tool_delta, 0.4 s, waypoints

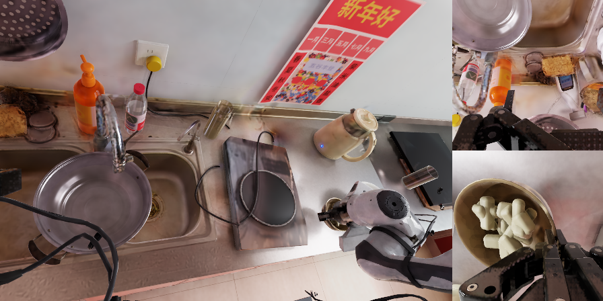R 655 742 294, 24 94 23, -94 29 -20, 6. L -214 426 153, -11 86 49, -97 0 -23, 88. Camera 828, 30 80 52, 94 -35 0

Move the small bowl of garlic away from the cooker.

R522508528500500500494
